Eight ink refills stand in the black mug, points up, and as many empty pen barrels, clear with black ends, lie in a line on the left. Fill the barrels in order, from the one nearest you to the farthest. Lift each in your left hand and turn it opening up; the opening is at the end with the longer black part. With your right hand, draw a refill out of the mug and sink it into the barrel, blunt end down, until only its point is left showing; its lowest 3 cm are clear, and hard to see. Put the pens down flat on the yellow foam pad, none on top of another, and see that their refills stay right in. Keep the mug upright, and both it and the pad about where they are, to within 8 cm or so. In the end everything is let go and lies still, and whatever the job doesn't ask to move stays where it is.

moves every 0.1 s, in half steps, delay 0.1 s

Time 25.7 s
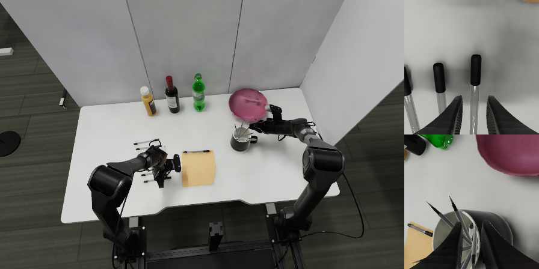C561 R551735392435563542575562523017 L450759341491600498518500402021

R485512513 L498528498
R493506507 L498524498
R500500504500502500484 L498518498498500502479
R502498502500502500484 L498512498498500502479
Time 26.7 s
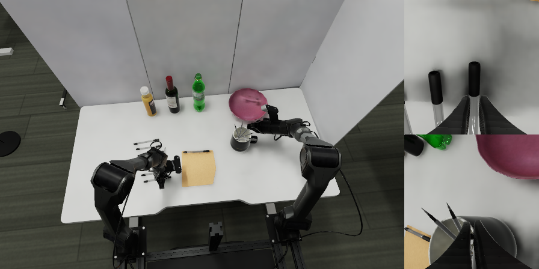C561 R549737394435563543575562522003 L451763341492600498518499402008

R515472511 L500476500510494497493
R525460514 L502458502521488490493
R529432512 L511436507542476475493
R531410511 L523422514557470465493
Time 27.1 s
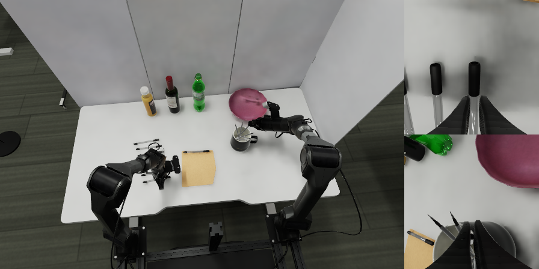C561 R551732397436563544575562522003 L450758340496600506524507403008

R510382499502496500498 L540418521564464451493
R491364487502492498498 L552416528565464443493
R458360468510482497498 L574420532556466432493
R432364454516472495498 L587424535548468424493
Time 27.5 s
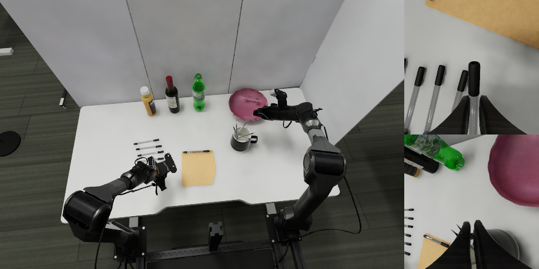C561 R552715399435562545575561524003 L455748342515592537545527415008

R405382438525460492498 L583434539538472429493
R430426452519470494498 L572448530523480440493
R422436447523466492498 L582450531518482431493
R407442440529460490498 L602454531509486418493
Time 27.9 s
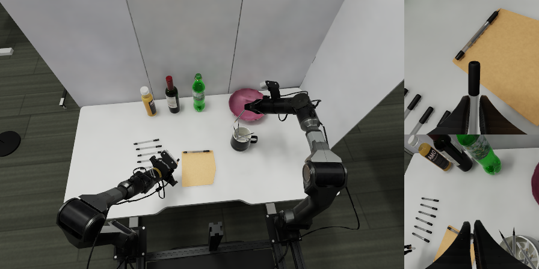C561 R539697392430558541571556543003 L467739348537572558568522430008

R382436428539450487498 L613454536504486408493
R364442418543446488498 L611450539494488403493
R362454418543448488498 L607448539492494405493
R368472425543452490498 L589446538493498421493
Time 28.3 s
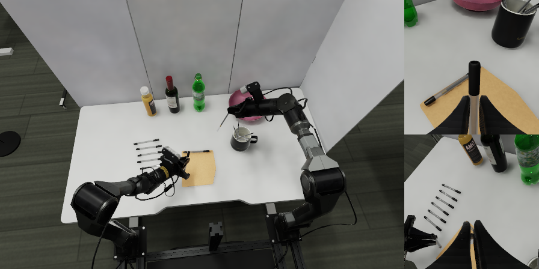C561 R519688381422555531558542570003 L483735353560550563577487437008

R373482431543456490498 L569444536497500438493
R402490448535466491498 L542456524501502462493
R429496464527474492498 L523466516502504480493
R465500485516486495498 L511476511503504490493
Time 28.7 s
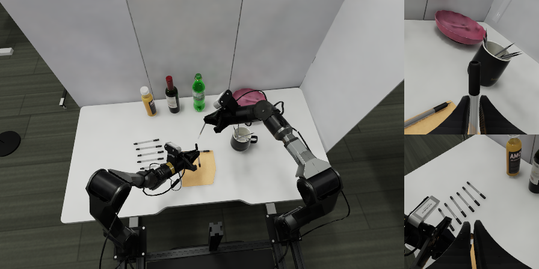C561 R498685369418553521539525589003 L492730358571532563570461440008

R488504499510496497498 L507480509504502494493
R500504506506500499498 L503480510504502496493
R501506506 L503480510504502496493
R502506504 L503482510504500496493
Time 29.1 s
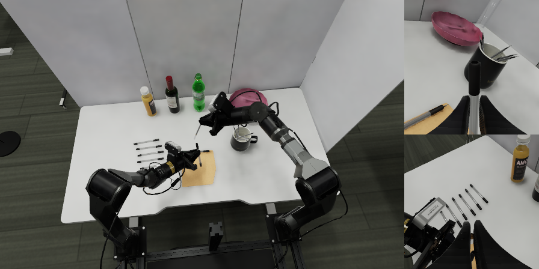C561 R495684368418553521536520591003 L492729359573531562569460439008

R502506502 L505482506
R502506502 L505482506506502497493
R502506500 L505482506
R502506500 L505482506
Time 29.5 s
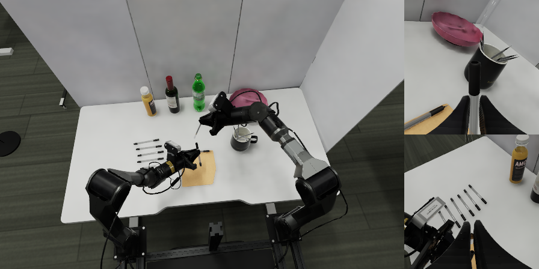C561 R495684368418552522536519591003 L492729359573530562568459439008

R502504500 L506484504
L504488502
L504492502
L502494500
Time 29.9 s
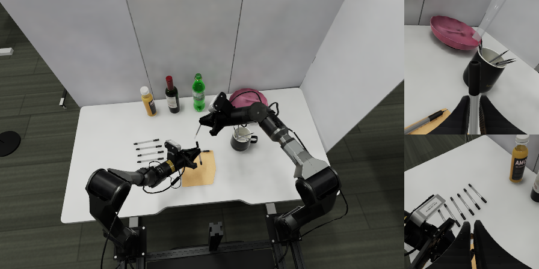C561 R495685368418553521536519591003 L493727359573529562568460438008

hold
hold
hold
hold
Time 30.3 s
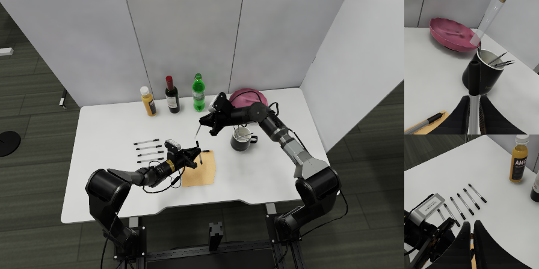C561 R495685368418553521536519591003 L493727360574528562567460438008

hold
L496498500
L490494497
L488492497
L488494497
L490500497
L492504497494498503493
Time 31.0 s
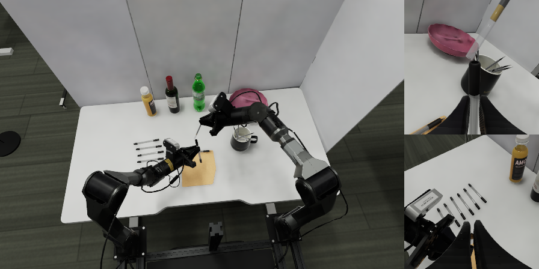C561 R495685368418553521536519591003 L492723360574525562566461436008

L492506499494498503493
L492506501494498503493
L494502503
L496500504
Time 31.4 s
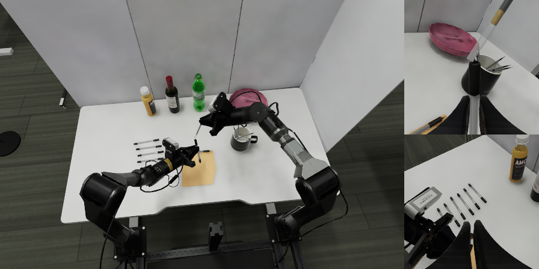C561 R495685368418553521536519591003 L492723360574527562567460437008

L496498506
L496496506
L495494508
L495492508
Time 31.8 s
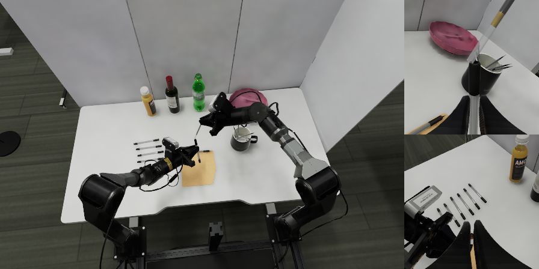C561 R495685368418553521536519591003 L491723360574528561567460437008

L495492508
L495492510
L495492510
L495492508
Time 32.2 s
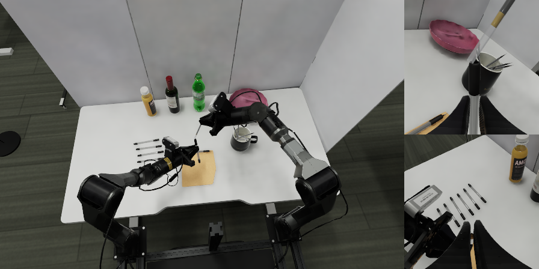C561 R496685368418553522536518591003 L491723360574529561567460437008

L495492508
L495492508
L497494508
L498494506
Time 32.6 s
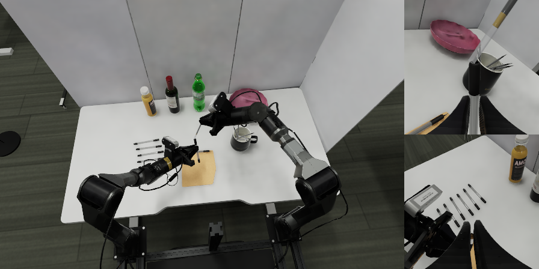C561 R495685368418553522536518591003 L491722360574530561568460438008

L500494504
L500494504
L500496502
hold
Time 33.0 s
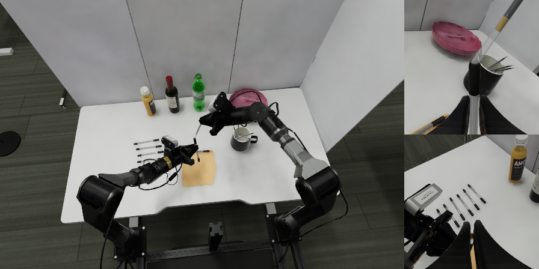C561 R495685368418553522536518591003 L491722361573529561568460438008

hold
L496500506511504511493
L489502509522508522493
L485504515531510533493
L483504517535512537493
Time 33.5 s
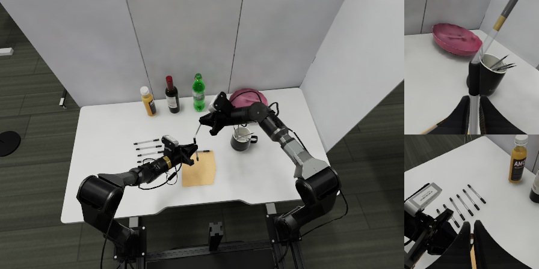C561 R495685368418552522536518591003 L490722361573530562568468434008

L483502517537512537493
L483500517535510537493
L483500517535510537493
L483500517533510537493
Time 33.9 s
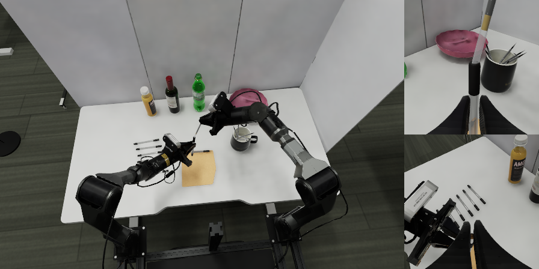C561 R495684369418552522536518591003 L488722364572531562567496426008

R496512500 L487502511522506526493
R494524500 L490504505511502515493
R488552497 L494506501501500506493
R480576494 L498504500
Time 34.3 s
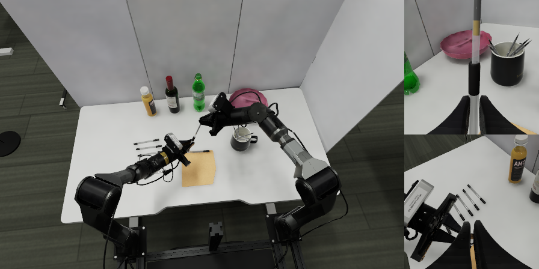C561 R495686368418552522536518591003 L486721365570532563563514423008

R475592492 L498502498
R473598492 L500504498
R473598492 L502498496
R473604490496496496498 L510486499502502494493
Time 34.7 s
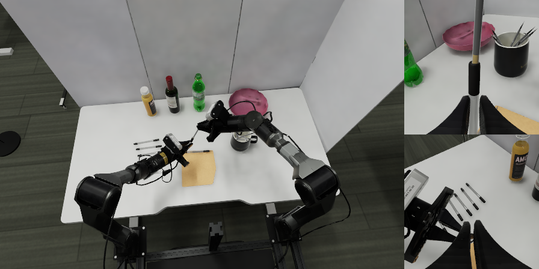C561 R493695368417550525538518591003 L484725365567538564563516424008

R479590488497496492498 L516474499505502488493
R483578487497494490498 L524462500509504487493
R485568485495492488515 L528456498511506485493
R487566485493492487515 L528454498511506485493
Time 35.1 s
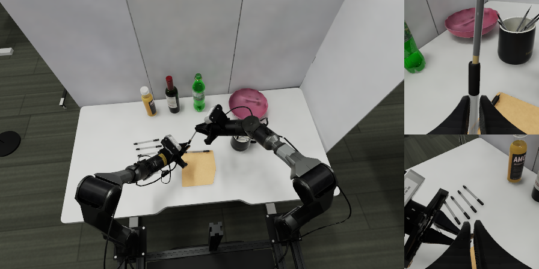C561 R491699369416547528539517590004 L482728365564542564564515425008

R494558479491492489511 L526456498511506485493
R505514490 L502508494
R526474496506508497500 L492548495488498519493
R545456496511516491500 L492556495488498527493
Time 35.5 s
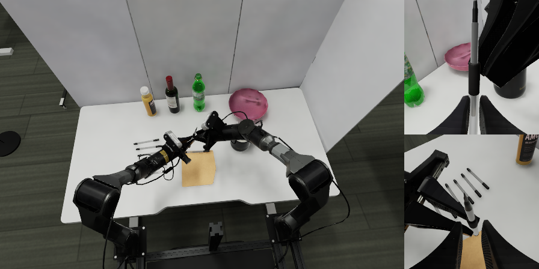C561 R491709366419554522537518591017 L487716366571527565564515424008

R576454502519538486500 L502568500490500551493
R597460510526554482500 L509576507492502574493
R619482518535566491500 L513588511486504597493
R633498521544570500500 L509602511479506609493
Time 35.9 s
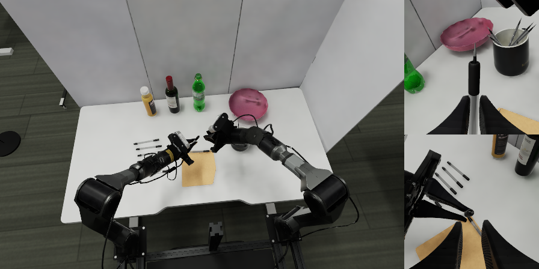C561 R503704364430559540553506584017 L490723367563545563557528423008

R640512526551566514500 L505612508468510614493
R642516528554562523500 L500614504460512615493
R634518529546550532500 L496614498447518608493
R626520527535540541500 L491614489436518599493
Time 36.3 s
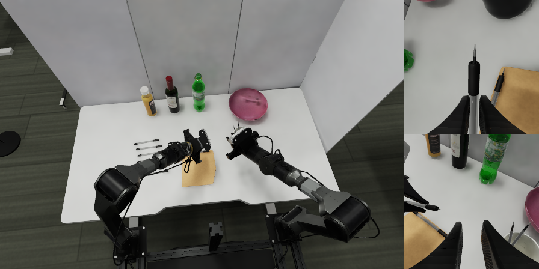C561 R527711366451545574580490559017 L495736371529580552531543415008

R608522523514528553500 L485606485435518581493
R597528520499520564500 L482598480441516563493
R582544523478512572500 L480572478458510543493
R572556522465508579500 L480548480474506526493
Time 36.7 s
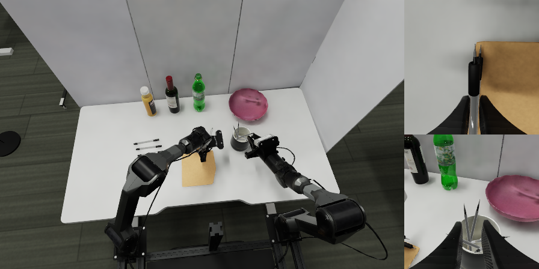C561 R548718371458530586591509541017 L496751372497597524509524403008

R552558522462504567500 L479528484485502517493
R536558521465502555500 L483516489489502511493
R518534520481500533500 L483512489491502509493
R508512519493500517500 L481512486491502509493
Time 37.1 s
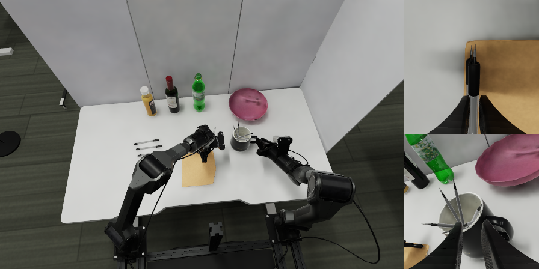C561 R557731373452535581583547529017 L496754371493598519507519402008

R503494516501500508500 L479512486493502509493
R499488514505500506500 L479512488493502509493
R499486510506500504500 L481512490493500509493
R499484510508500505500 L485512491495500508493
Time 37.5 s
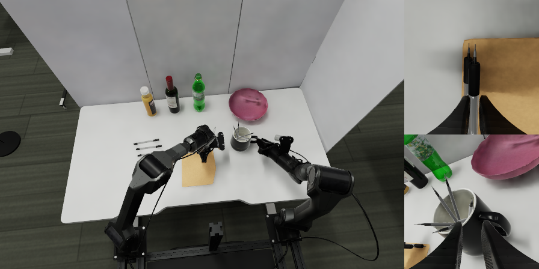C561 R558733374451536579581552526017 L496754370492598517507518402008

R499484510508498505500 L488508495
R499484510508498505500 L494504500
R499486508506500502500
R500492506
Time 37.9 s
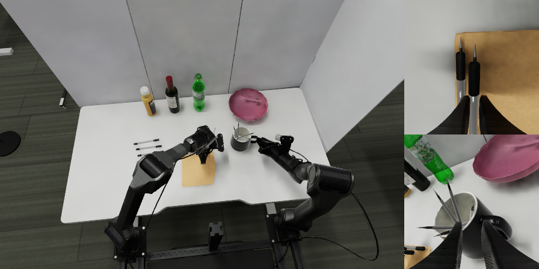C561 R558732375451534580580553527017 L494756369489598515506516401008

R500496502
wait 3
L502510498496502500493
L502520496492504499493
L502528496492504497493
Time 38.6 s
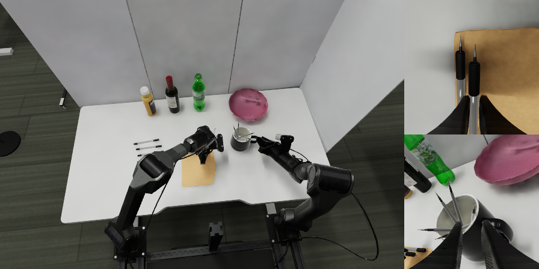C561 R558731375450533580580553528017 L494757369488598515505515401008

L504530498494502498493
L506520500
L508514501
L508508501500500496514
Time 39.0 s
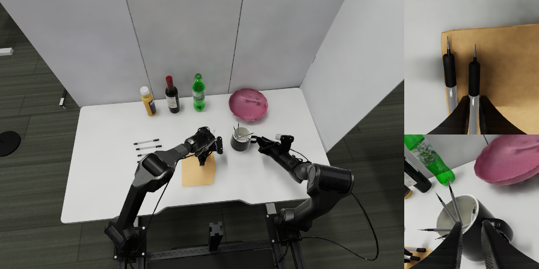C561 R558731375450533580580553528017 L493761368487599512503512401008

L508504501500500496506
R498502506 L508496501
R495506512500500502500 L506490499
R490512525498500504500 L498472496
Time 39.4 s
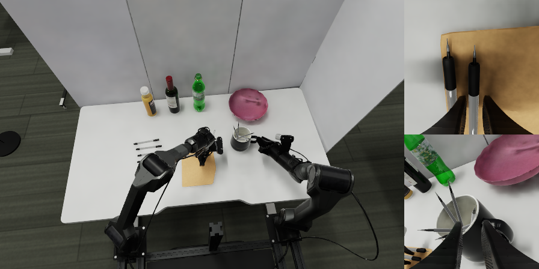C561 R558731376450533580580552528017 L493761368488599512503512401014

R485518533496502506500 L491456493
R485518531496502504500 L459446485496494496500
R488516525 L426446474494492498500
R493514515 L389462461490488497508
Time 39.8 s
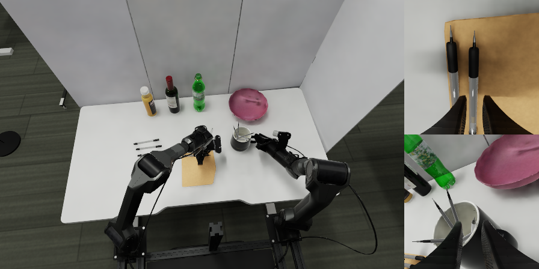C561 R556733380450532580579554528017 L490756367489599512504512401014

R497512508 L370478451488486497508
R500510502 L364494445488486495505
R500508500 L368504443489486493500
R500508500 L378516444491488493500
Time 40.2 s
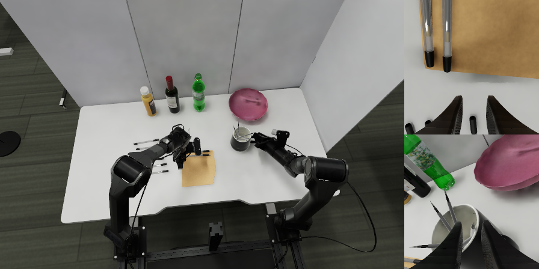C561 R555733382450532580579554527017 L467753358487599502512504401021

R500508500 L388526445493488493500
R500508500 L421530459497492494500
R500506500 L448528474499494494500
R500504500 L479514490
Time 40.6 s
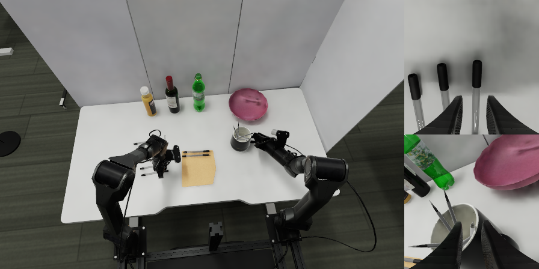C561 R555734382450533580579555527017 L448757349488599496518498402021

L496504500
L504498504
L506496504
L506496502
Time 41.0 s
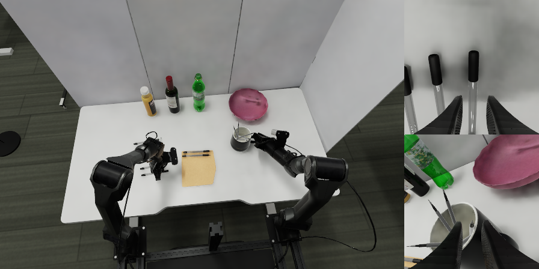C561 R555734382450533580579555527017 L446759348489599495518497402021

L506496502
L504498502
hold
hold
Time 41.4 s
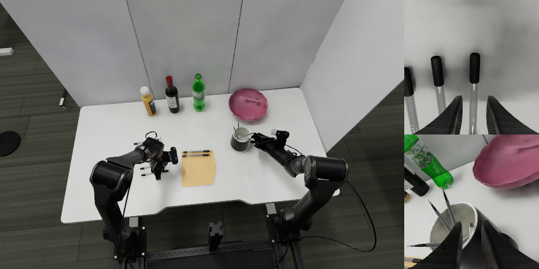C561 R555734382450533580579555527017 L447758348491599496519498402021

hold
R493504509 L500510500
R486510521 L500522500
R484512527 L500526500
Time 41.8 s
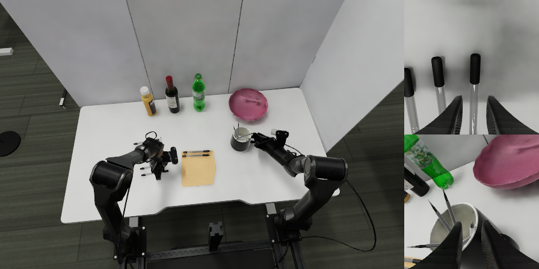C561 R554735382450533580579555527017 L447758348491600497519499402021

R484512527 L500530498
R491508517 L498528498
R495504508 L498526498
R500502502500500500483 L498520498498502502479
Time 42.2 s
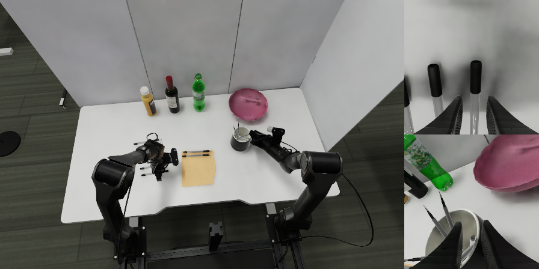C561 R552736386450533580579555526017 L447762348492600497518499402021

R500500500500500500483 L498514498498500502479
R500500500500500500495 L496508498500500502492
L496508500500500502493
L496508498498500502493
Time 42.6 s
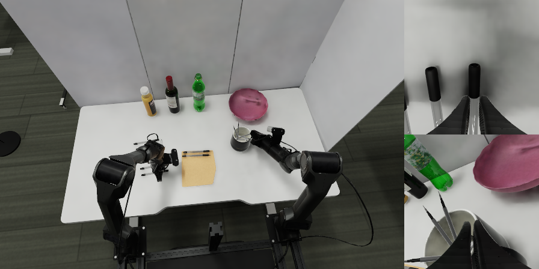C561 R552736386450533580579555526002 L447763348492600497518499402008

L498508498498500502493
R504496500 L498502498
R508490499 L498496498
R518474496 L500478500510494499493
R529458492 L502460500518488496493
R531430491508500501499 L512438505540478483493
R529410488512498499499 L521422512556470475493
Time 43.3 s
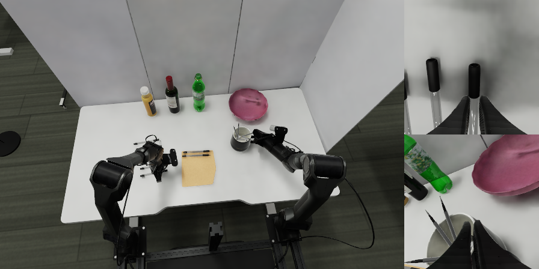C561 R555733386451533580579555526002 L447760348493600502523504403008

R509382487527496492499 L537418515563466461493
R489364485537496487499 L551418516564466453493
R461362481545498472499 L569422520559468441493
R438368479546502460499 L581424519554470432493
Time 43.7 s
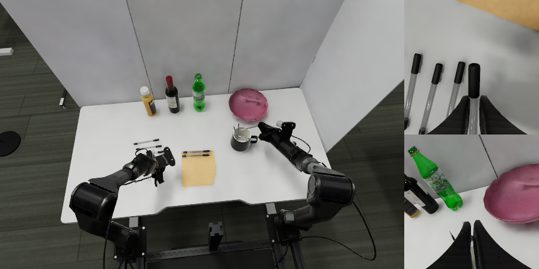C561 R556714384451523584581546535002 L451749349509593535544527415008

R418384477536502451499 L593428520542472425493
R409398478525502446499 L599432520535472421493
R441438485513504463499 L573448516521482440493
R427452480493492465499 L579452515511488435493
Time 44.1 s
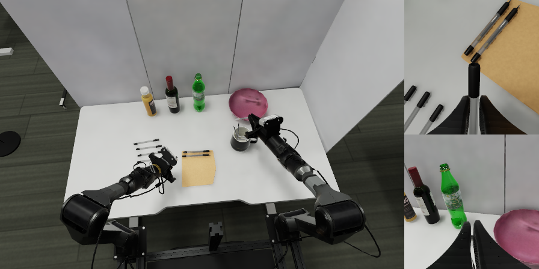C561 R540694381455519587589511544002 L466739352535572560570522432008

R406454474479482466499 L591454514508490426493
R400454476473478466499 L605454515499490414493
R414464473474474472499 L575466510499494440493
R400480468464462471499 L573464510493496437493
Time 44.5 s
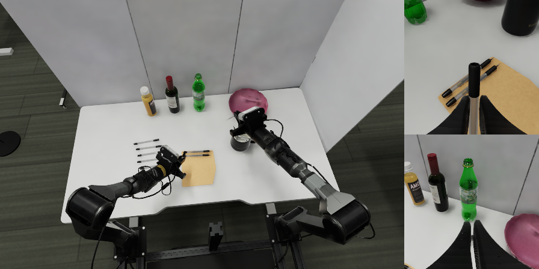C561 R527687378452534581586502550002 L477735354553556563577498437008

R377492462458442476499 L577462512491500435493
R361494456455426482499 L585456519486500425493
R371500457462416493499 L570450522491502437493
R383504458468414503499 L554450523496504453493
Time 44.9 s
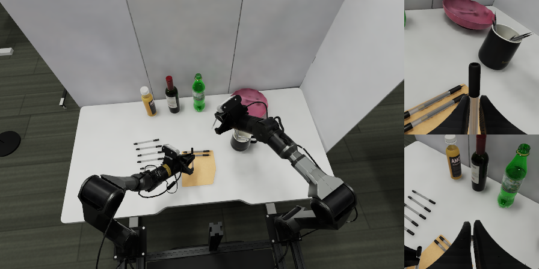C561 R507684374436556553567506574002 L488732355568540562573467441008

R422504469479436508499 L533460517502504474493
R452502478487456509499 L517470513503502486493
R479498488494480505499 L507478511504502494493
R494496496498492504499 L505480512504502496493
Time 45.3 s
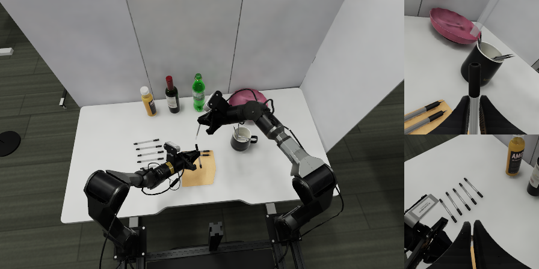C561 R494686369422558521538518591002 L492729357574531560567455441008

R502496500 L505480512506502497493
R504496502 L503480512506500497493
R504498500 L503480510
L505480510
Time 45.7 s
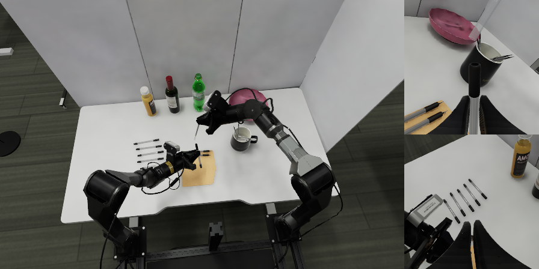C561 R493685369421558519536518592002 L492728357574531560567455440008

L505482510
L505482510
L505480510
L503484508
L502488504
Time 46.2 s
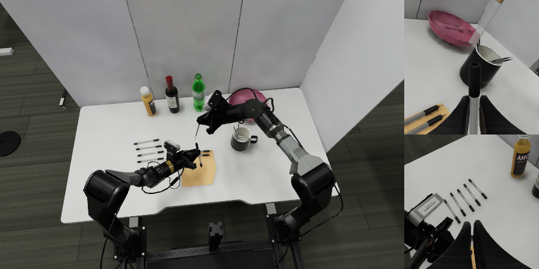C561 R493685369420557519536519591002 L493727358574530560566455440008

L502492502
L500494502
L500496500
hold
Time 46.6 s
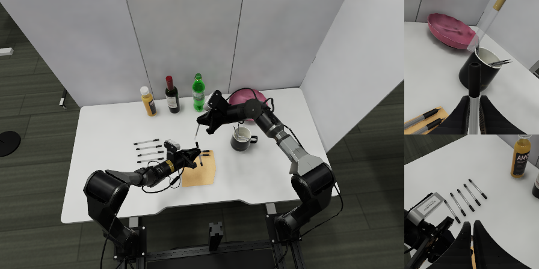C561 R493685369420557519536519591002 L493726358575529560566455440008

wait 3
L496500500
L494498501
L492498501
L494500501
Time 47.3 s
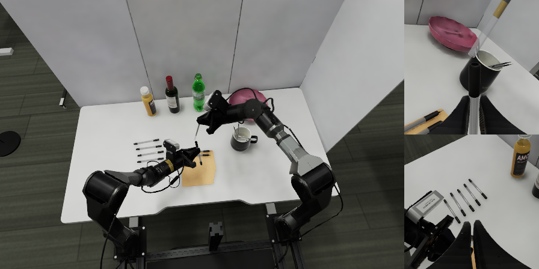C561 R493685369420557519536519591002 L492725359574528561566456440008

L496500500
L498500500
L500498500
L500498500
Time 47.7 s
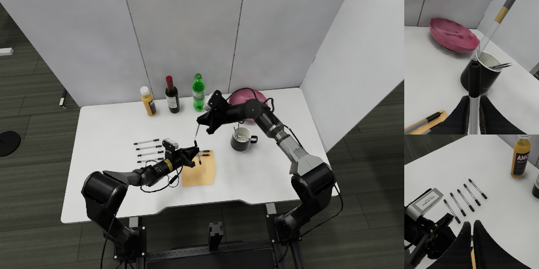C561 R493685369420557519536519591002 L492725359574528561566456439008

L500498502
L498498504
L498498504
L498496506
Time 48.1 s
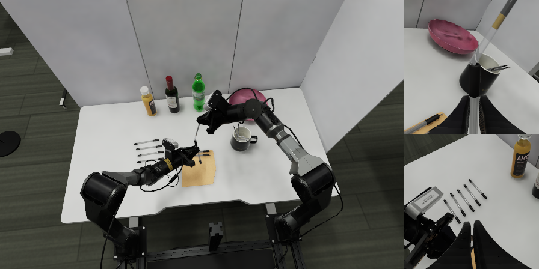C561 R493685369420557519536519591002 L492724360575527561566456439008

L498496506
L498494506
L498494504
L498496504
